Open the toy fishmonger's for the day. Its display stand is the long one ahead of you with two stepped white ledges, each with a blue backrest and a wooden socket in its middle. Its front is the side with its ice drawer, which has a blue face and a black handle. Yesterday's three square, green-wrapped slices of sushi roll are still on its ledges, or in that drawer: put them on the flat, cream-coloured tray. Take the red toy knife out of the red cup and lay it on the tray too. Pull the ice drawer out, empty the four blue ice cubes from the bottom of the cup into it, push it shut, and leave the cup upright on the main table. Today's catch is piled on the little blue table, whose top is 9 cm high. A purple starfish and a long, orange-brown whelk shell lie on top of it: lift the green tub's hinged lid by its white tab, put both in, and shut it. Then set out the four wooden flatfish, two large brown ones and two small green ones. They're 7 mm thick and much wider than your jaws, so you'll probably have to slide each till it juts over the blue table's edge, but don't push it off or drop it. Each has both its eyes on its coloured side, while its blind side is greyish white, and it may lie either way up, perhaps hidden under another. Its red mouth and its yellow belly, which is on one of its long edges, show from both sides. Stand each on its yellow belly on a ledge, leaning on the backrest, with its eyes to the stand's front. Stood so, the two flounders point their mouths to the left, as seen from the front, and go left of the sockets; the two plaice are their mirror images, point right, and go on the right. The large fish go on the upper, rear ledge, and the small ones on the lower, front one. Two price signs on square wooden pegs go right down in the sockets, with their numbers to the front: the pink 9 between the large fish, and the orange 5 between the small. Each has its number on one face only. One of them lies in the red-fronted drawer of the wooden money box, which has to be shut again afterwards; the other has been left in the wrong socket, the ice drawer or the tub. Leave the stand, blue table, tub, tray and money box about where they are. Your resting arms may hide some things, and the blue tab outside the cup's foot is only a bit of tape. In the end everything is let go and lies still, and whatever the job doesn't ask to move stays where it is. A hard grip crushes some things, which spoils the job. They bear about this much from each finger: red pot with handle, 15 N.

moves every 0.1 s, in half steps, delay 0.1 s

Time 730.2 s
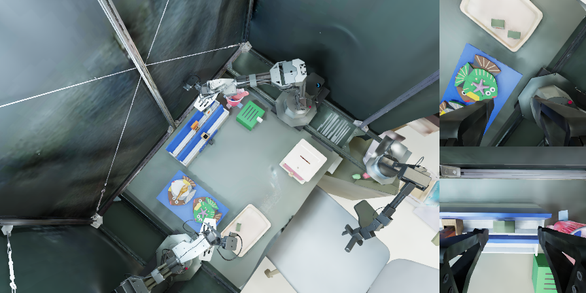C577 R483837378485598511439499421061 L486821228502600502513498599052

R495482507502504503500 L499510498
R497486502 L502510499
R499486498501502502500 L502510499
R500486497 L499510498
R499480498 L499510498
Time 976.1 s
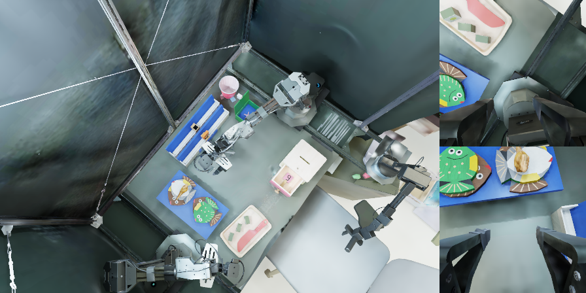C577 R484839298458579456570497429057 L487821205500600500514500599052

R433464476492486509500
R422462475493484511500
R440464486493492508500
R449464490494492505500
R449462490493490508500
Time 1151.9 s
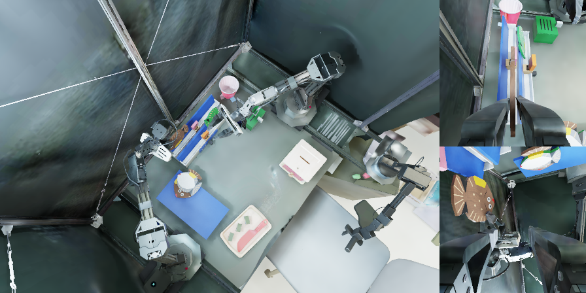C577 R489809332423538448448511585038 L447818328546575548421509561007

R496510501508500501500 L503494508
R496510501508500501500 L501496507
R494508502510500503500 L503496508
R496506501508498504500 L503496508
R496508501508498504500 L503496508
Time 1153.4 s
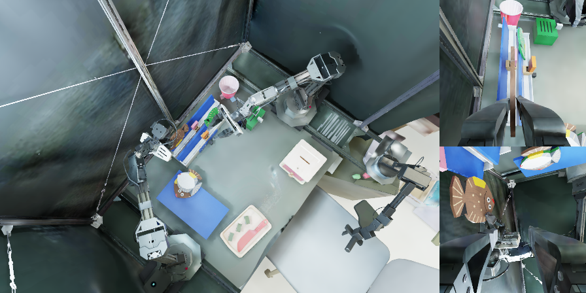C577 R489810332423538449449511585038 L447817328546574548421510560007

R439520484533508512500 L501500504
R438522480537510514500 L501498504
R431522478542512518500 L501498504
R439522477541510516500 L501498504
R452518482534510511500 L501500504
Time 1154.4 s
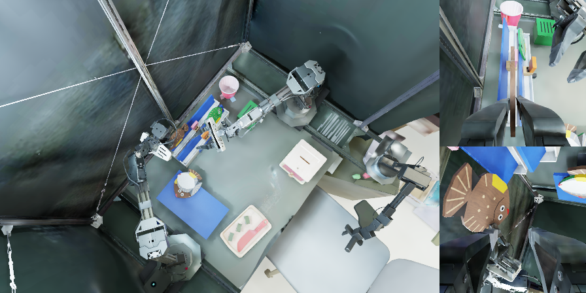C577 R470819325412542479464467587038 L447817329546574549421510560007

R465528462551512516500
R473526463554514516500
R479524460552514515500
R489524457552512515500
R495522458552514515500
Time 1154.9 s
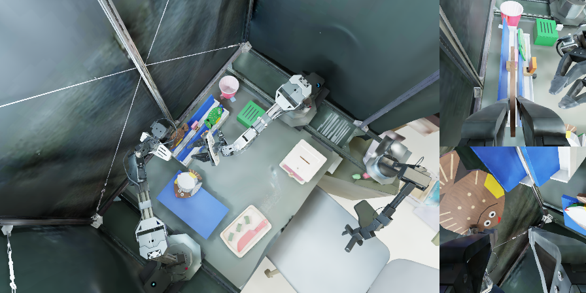C577 R465828317408539502475438575038 L447817329547574549421510560007

R505522458551514513500
R514518456551514513500
R522518457551514513500
R527520461551514513500
R536518459551514513500
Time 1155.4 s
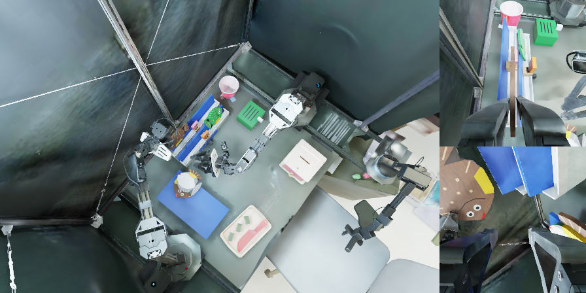C577 R468835309407529524486416552038 L447817329547574549421510560007

R543516458550516512500
R552514459550516512500
R560516460550516512500
R567516462550518512500
R568514464547518511500
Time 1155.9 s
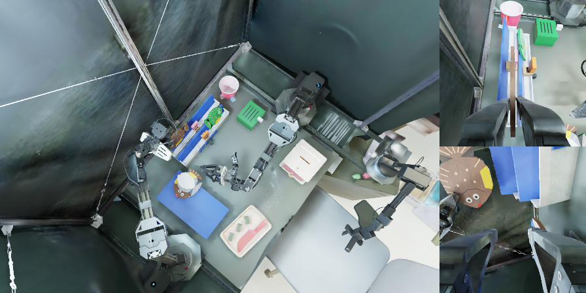C577 R479843301410514542495403523038 L447817329547574549421510560007

R550502473533512510500
R526506469525508509500
R506508465519506508500
R501506472518504506500
R496502472512502506500
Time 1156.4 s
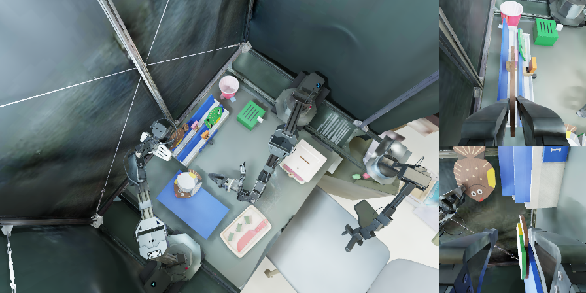C577 R486848295414504550499400507038 L447817329547574549421510560007

R491502476509500505500
R490502480508500504500
R489498483508498504500
R489496486508498504500
R490494487508500504500
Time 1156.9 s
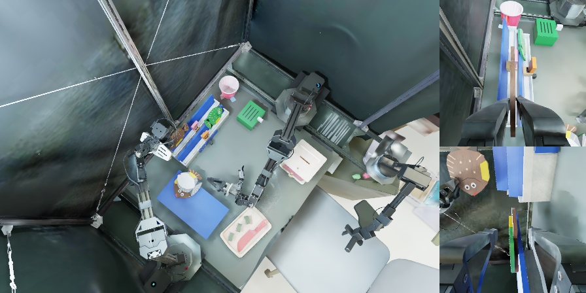C577 R484853291414504551498400505038 L447817329547574549421510560007

R490494490508500504500
R488494491508500504500
R488492494508500504500
R492486496508502504500
R493484501509502505500
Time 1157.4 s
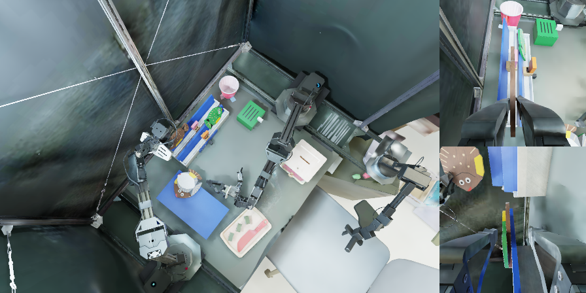C577 R483855288413505550498400505038 L447817329547574549421510560007

R494482502509502505500
R497482502509500505500
R495480504509502505500
R497480502509502505500
R497480502509500505500
R495480504508502504500
R497480502508502504500
R495480504509502505500
R495478504508502507500
R495478504508502507500
R496478501508500507500
R494480502509500505500
R495480504507500505500
R495480504509502505500
R495478504509502505500
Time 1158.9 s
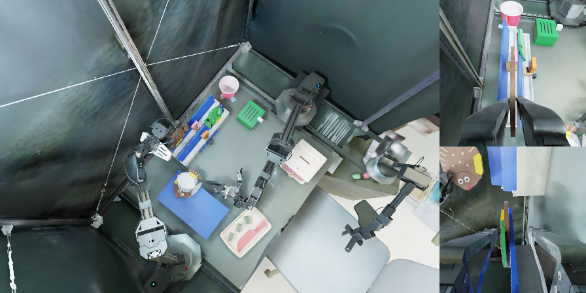C577 R483856288413505550497400505038 L447817329547574549421510560007

R495478504507502505500
R495478504507502505500
R497480502508500507500
R495478504508502507500
R495480504509502505500
R495480504509502505500
R495478504509502505500
R495480504507502505500
R497478502508500507500 L503506500
R495482504508502504500 L501510502
R497480502507502505500 L504518502
R497480502508502504500 L507524499496502498494
R497478502508500507500 L507524499
R496480501508500507500 L510528500
R495478504508502507500 L510528500
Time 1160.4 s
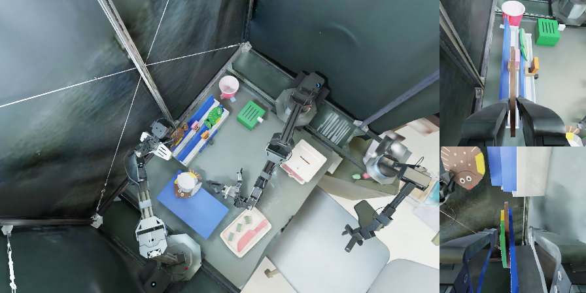C577 R483856288414505550497400505038 L447818330546574549420510560007

R497480502509502505500 L512528499
R495480504509502505500 L509530498
R495480504507500505500 L509532498
R495480504507500505500 L507528499
R495478504508502507500 L509528498
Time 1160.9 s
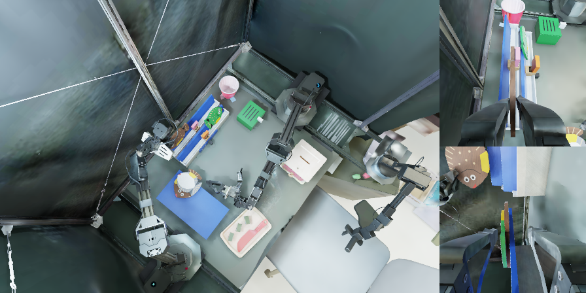C577 R483856288414505550497400505038 L447822330546574549421510560007

R495478504509502505500 L509530498
R495478504509502505500 L508528497
R495478504509502505500 L508530497
R495480504509502505500 L508530497
R495480504509502505500 L508528497
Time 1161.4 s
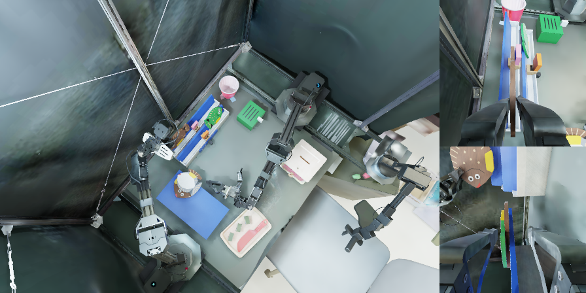C577 R483856288414505550497400505038 L447825331546574549421510560007

R495478504508502507500 L508528497
R495480504507500505500 L506530495
R497486502505500503500 L508528494
R497488502505500503500 L506528495
R497486502505500503500 L508528497
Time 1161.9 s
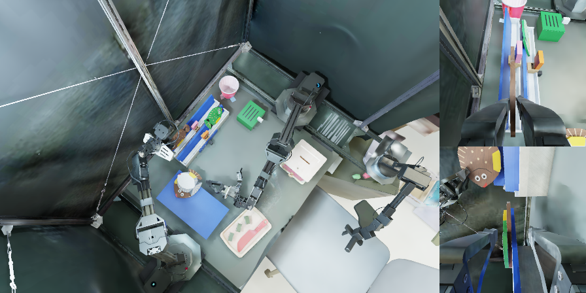C577 R483855288414503550498400504038 L447828331546574549421510560007

R498486501505500503500 L508528497
R497486502505502503500 L505530496
R498486501505500503500 L506530495
R498486501505500503500 L507528492
R498486501505500503500 L505528493
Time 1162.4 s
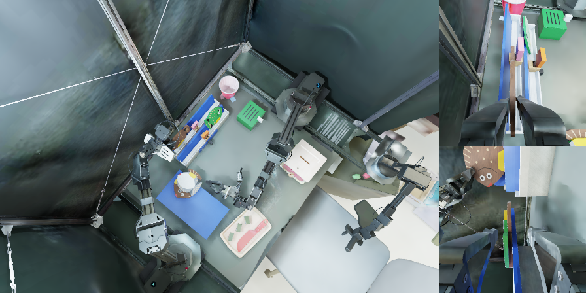C577 R483855288414503550498400503038 L447831331546574549421510560007

R497486502 L503530495
R497486502505500503500 L505528496
R498488501505500503500 L505528493
R500488503505500503500 L502530493
R498488501 L505528493
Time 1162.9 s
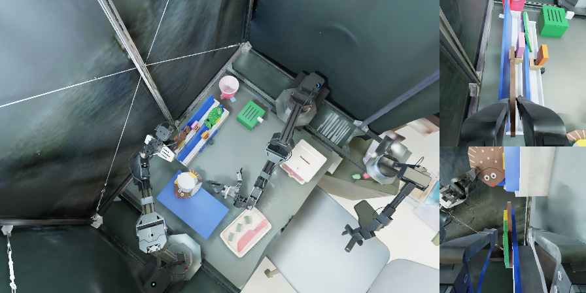C577 R483855288414503550498400503038 L447834331547574549421510560007

R498488501 L500500500500500500494
R497488502505502503500
R497488502
R498490504505502503500
R498488501
R497488502
R497474502504500502507 L500502500500500500514
R497460505504500502507
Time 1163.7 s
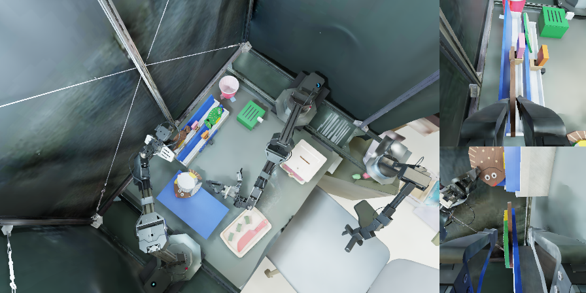C577 R483855288414503550498400503039 L447834331547573550421509560008

R497460505504500505509 L501500502500500500511
R497464505504502505505
R497470502
R497472502
R497472502
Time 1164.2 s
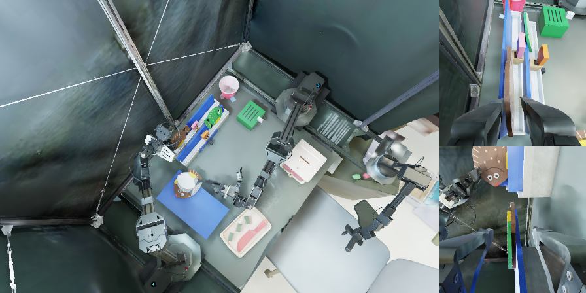C577 R482853289414503550498400503049 L447834331546573550421509560020

R498472501
R486474508 L493472495
R477474513 L483446488503498500500
R472476517 L475428484
R468478520 L481424472501504507507
R465482523504500505500 L492430461496510514507
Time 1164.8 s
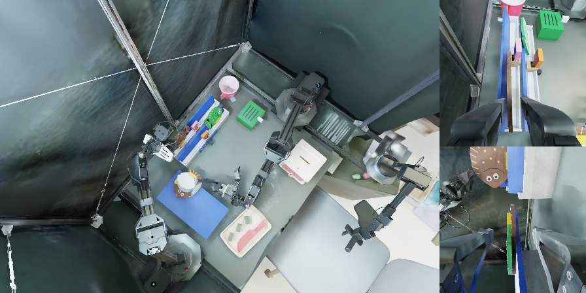C577 R480853290414503551498400503049 L447829330547574549421510561020

R463484521504500505500 L508458448489518521514
R465488523504500505500 L515482442484522528511
R478496515 L523508436479526529515
R494500502 L527522431477526529510
L521528430475526530511
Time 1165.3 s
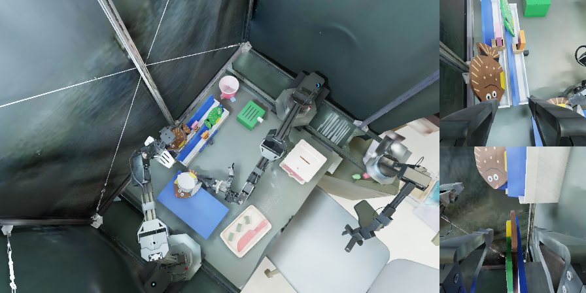C577 R473854295414503551499400503049 L449824318540586532430506571042

R503496495 L518534430475526530506
R504490492 L521538430475526530500
R502488493 L518542430476524531500
R503492495 L518550430476526531500
R503492495 L516548434477524529500
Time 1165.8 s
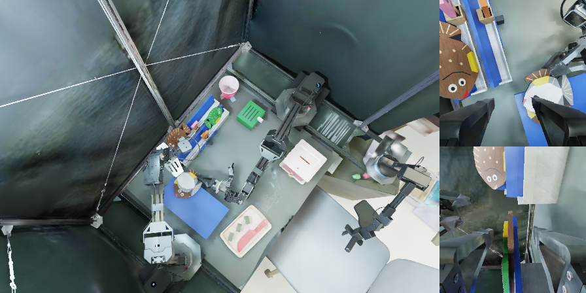C577 R473854295414502551499400502049 L454832305523597509444506583050

R503492495 L508534453485516520500
R503492495 L504534463487512516500
R503492495 L500536467488510514500
R503492495 L504538469489508511500
R503492495 L503536475490508510500
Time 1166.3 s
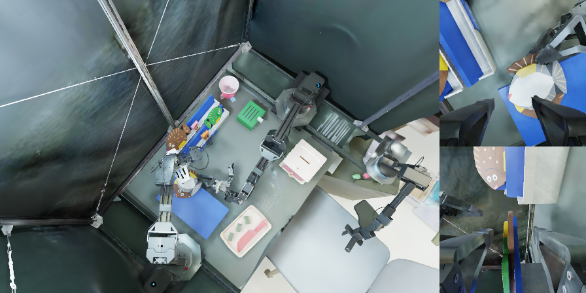C577 R473854295414502551499400502049 L457840297510599496453508588050

R503492495 L500532477491506507500
R503494495 L500530480491504507500
R502492493 L498528481491504507500
R503496495 L501528482492504506500
R503496495 L497516487495502504500
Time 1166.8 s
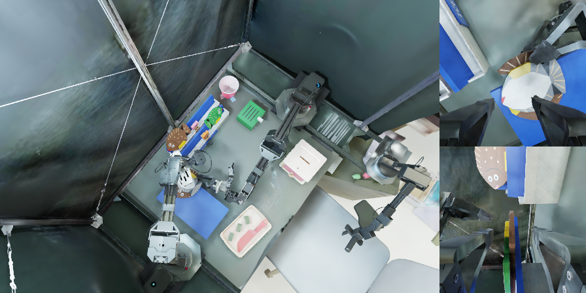C577 R473854295414501551500400502049 L458844294505600492457509590050

R502496496 L498506494498500501500
R503496495 L495502494
R502496496 L496502495
R503496495 L495502494
R503494495 L495502494
R503498495 L496502495
R503496495 L495502497
R502496496 L495502497
R502496496 L495502497
R502496496 L495502494
R503494495 L496502495
R503496495 L495502497
R502496496 L495502497
R502496496 L495502497
R503496495 L495502497
R502496496 L496502495
R502494496 L495502497
R503496495 L496502495
R503496495 L496502495
R502496496 L495502497
R503496495 L495502497
R502496496 L495502497
R502496496 L496502495
R503496495 L496502495
R503496495 L496502495
R502496496 L495502497
R502496499 L496502495
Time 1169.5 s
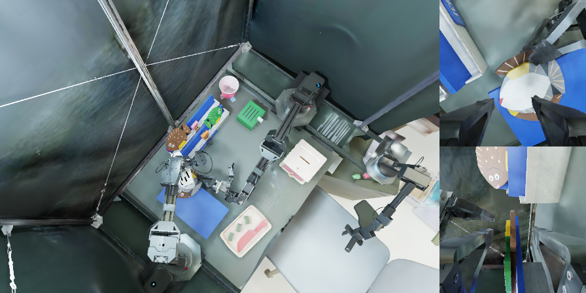C577 R473854295414501551500400502049 L458844293504600491457510590050

L495502497
L496504495
L495502497
R500506500 L495502497
R501512502 L495504497
R503510500 L495502497
R502506499499500498460 L495502497
R500504500499500498460 L496502495
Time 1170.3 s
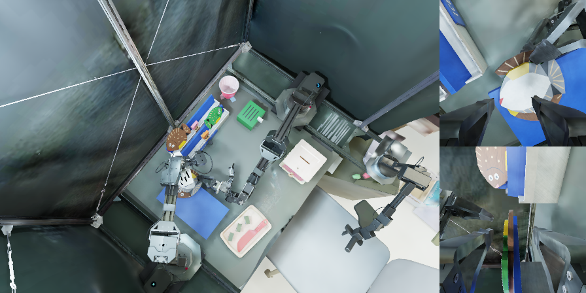C577 R473854294414500551500400501042 L458844293504600491457510590050

R500504500497500500464 L495502497
R500504500500500500483 L495502497
R500504500499500498493 L495502497
R500508500499500498494 L495502497
R500508500499500498494 L496502495
R500506500 L495500497
R502506499 L496502495
R500508500 L498502497
R502508499 L498502497
R500508500 L496502495
R500508500 L498502497
R500506500 L496502495
R500508500 L495502497
R500506500 L498504497
R500506500 L498502497
R500506500 L498502497
R500508500 L495502497
R500508500 L498502497
R500506500 L498502497
R502506499 L496502495
R498506501 L498502497
R502508499 L498502497
R500508500 L498502497
R500504500 L496502495
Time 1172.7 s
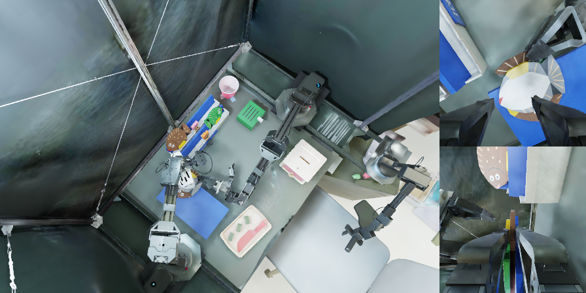C577 R473854294414500551501400501007 L458844293504600491457510590050

R500508500 L496502495
R501506502 L498502497
R501506502 L498502497
R501508502 L496502495
R500506500 L496502495
R501506502 L498502497
R500508500 L493514495
R500508500 L492530493
R501508502 L492540493
R501508502 L495544494
R502508499 L496548495
R501508502 L496548495
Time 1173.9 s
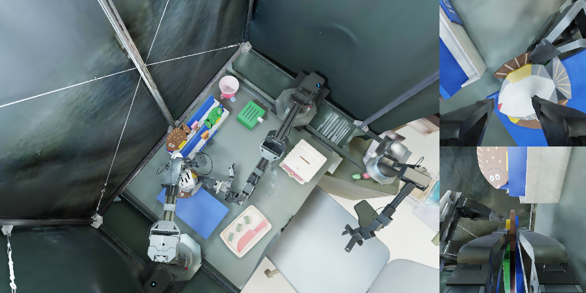C577 R473854294414500551501400501007 L458850293504600492457509590050

R500506500 L498538494
R500506500 L498528494
R500506500 L505520481
R500506500 L514516466
R500506500 L520514454
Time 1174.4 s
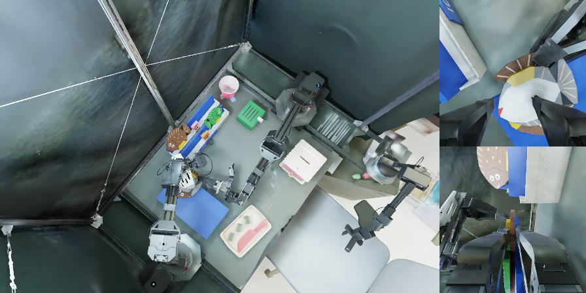C577 R473854294414500551501400501007 L458852293504600495456507590051

R500506500 L524512443493504501500
R501506502 L528512442492504499500
R503506500 L527514443493502501500
R501506502 L526516446493502501500
R502508499 L525514445494504499500
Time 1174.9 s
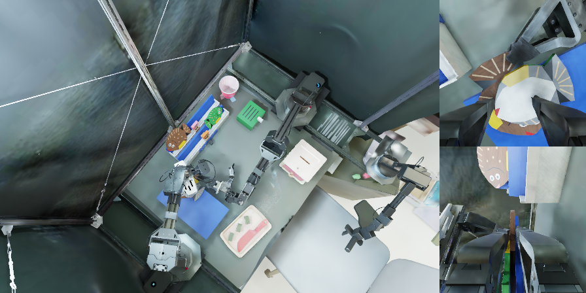C577 R473854294414500551501400501007 L462852285504600494456507590051

R500506500 L525514445494504499500
R501506502 L525514442493502501500
R501506502 L525516445493502501500
R501506502 L524514443493502501500
R501506502 L524514443493502501500
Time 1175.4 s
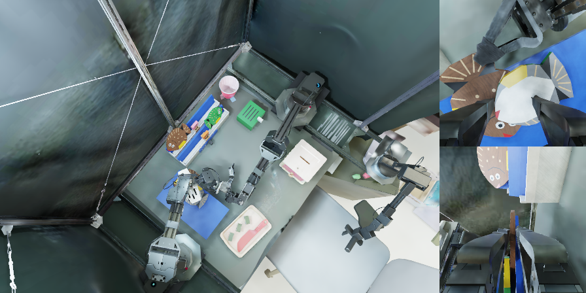C577 R473854294414500551501400501007 L466852276504600494456508590051

R501506502 L522512447494502499500
R501504502 L520514451
R501504502 L518514455496502501500
R501506502 L515512460494502502500
R501504502 L511514469494502502500
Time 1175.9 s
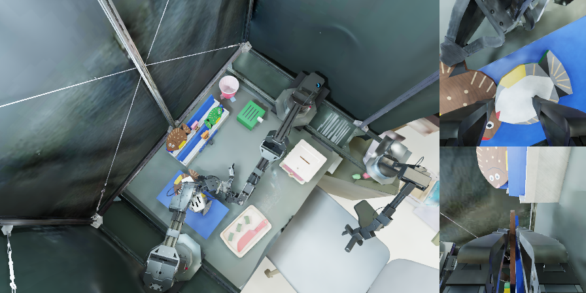C577 R473854294414500551501400502007 L470852268504600494457508590052

R501504502 L509514473493502501500
R500504503 L507514474493502501500
R501504502 L509514470493502501500
R501504502 L509514470
R501504502 L511516469
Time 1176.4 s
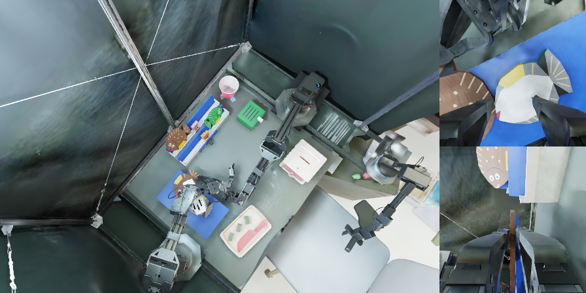C577 R473854294414500551501400502007 L471852265504600493457508590052

R501504502 L507516474
L502514480
R500504500 L501514482494500502500
L502514483494500502500
L500514484494500502500
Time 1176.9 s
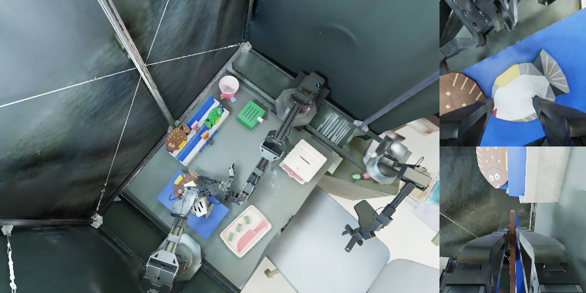C577 R473854294414500551501400502007 L472852263505600494457508590052

L500500500500500500500
hold
R500504503
R501504502
hold
R500504500
R500504503 L499504498
L499504498
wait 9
L498472504503502500500
L496442508
L497444510
L500462503507516499500
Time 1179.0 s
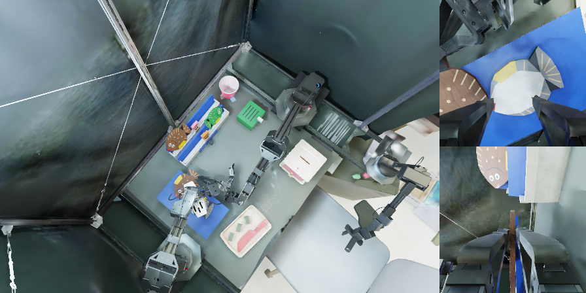C577 R473854294414500551501400502007 L472850262504600492457509590052

L498482491507532499500
L500490487507540499500
L502494486510544500500
L502496486510544500500
L499496486510544500500
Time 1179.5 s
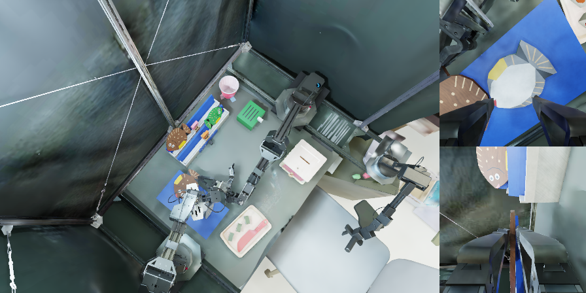C577 R473854294414500551501400502007 L472846260503600496481505598052

L499498486510544500500
L499498486510544500500
R505476506 L500500484509544498500
R511448511 L500498484509544498500
R517424515496500501494 L500498484508542501500
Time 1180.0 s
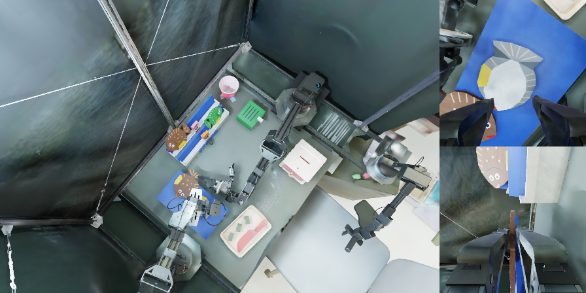C577 R474854295414501551500400501007 L471847257503600501516499599052

R518402516491502505494 L502498486508544501500
R515388522477506510494 L500500487507542499500
R516388530470510514494 L500500487507538499500
R511404530471510512494 L500500490506528501500
R505414542467514513494 L499500488507530499500
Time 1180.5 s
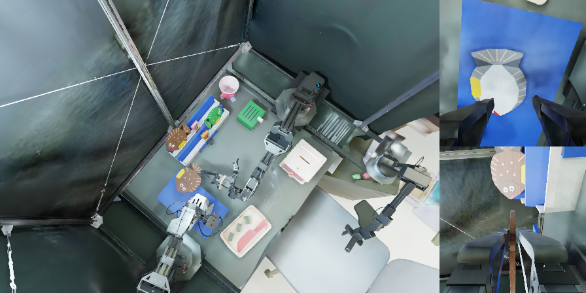C577 R478841300416506554499401510007 L471847254504600505546494589052

R501422553463520514494 L502500486506538498500
R495426565458526515494 L501498492504526499500
R494430571458528515494 L500496497503508500500
R491438560464524516494
R493444546471518515494
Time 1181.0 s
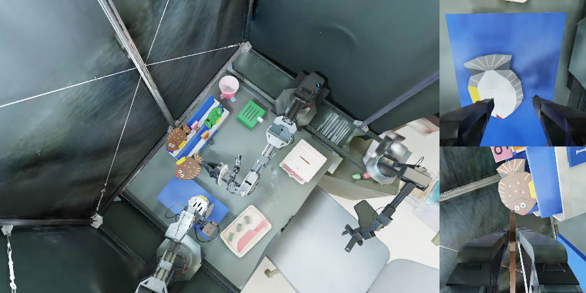C577 R479832309424517563508407535007 L471847253505600508561491579051

R494452538474516513494
R496452534476516511494
R496446544470522516494
R493442556464528518494
R493442562459530519494
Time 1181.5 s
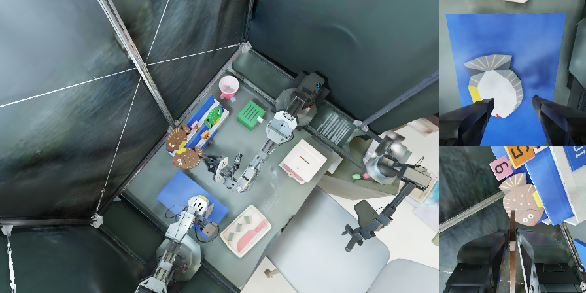C577 R480829316432526569517415549007 L471847252505600508561490579051

R494446561459530519494
R495452542471522515494
R495456539476520514494
R496458537476520514494
R494456538474522515494
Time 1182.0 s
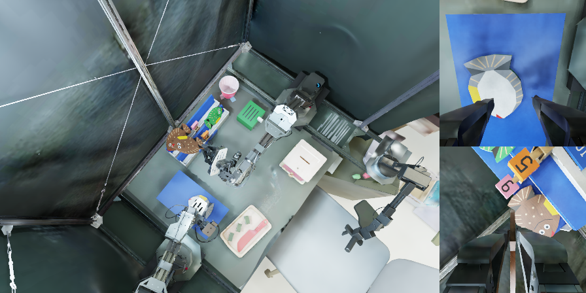C577 R480826325442537573531428561007 L471847252505600508561491579051

R494458531481516515494
R492460529484514512494
R495460527484514512494
R495460527483516514494
R494460528483516514494
